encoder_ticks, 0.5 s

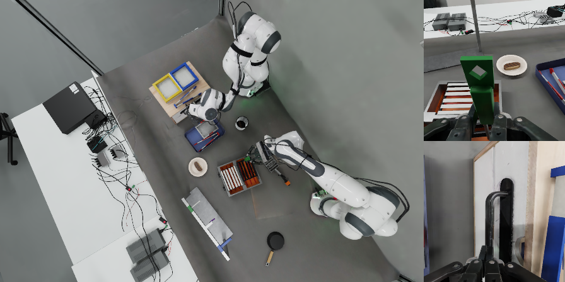R joints 7 -6 7 -145 -39 128 36, 432 -511 168, 8 -52 -85, 14 -84 52, 1. L joints -44 12 -30 -123 78 125 -119, 320 -28 228, 79 -10 -60, -13 -99 -1, 20. Camera 563 -58 1479, -8 -15 -99, -86 50 0
2123,1975,2133,397,1601,3503,2454,1,1546,2184,1701,647,2940,3475,690,20

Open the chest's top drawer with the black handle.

2134,2006,2160,424,1617,3479,2483,0,1547,2135,1680,709,2824,3442,826,0
